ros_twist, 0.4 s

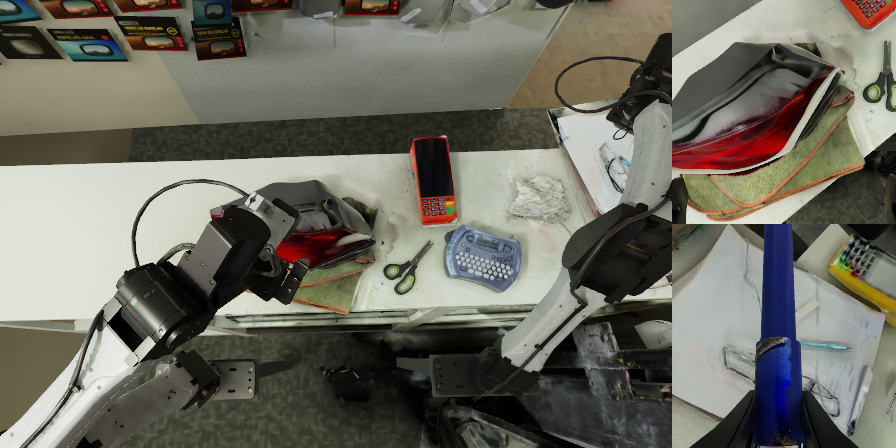R 450 -590 201, 20 -62 -76, -73 -61 30, 22. L 207 102 282, 49 -34 -80, -57 -82 -1, 98. Camera 45 4 890, 31 1 -95, -2 -100 -1

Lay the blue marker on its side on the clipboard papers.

right_twist: {linear: {x: 0.114, y: -0.001, z: -0.227}, angular: {x: 0.06, y: -0.56, z: -0.69}}
right_gripper: {position: 0.012}
left_twist: {linear: {x: 0.000, y: 0.000, z: 0.000}, angular: {x: 0.00, y: 0.00, z: 0.00}}
left_gripper: {position: 0.098}
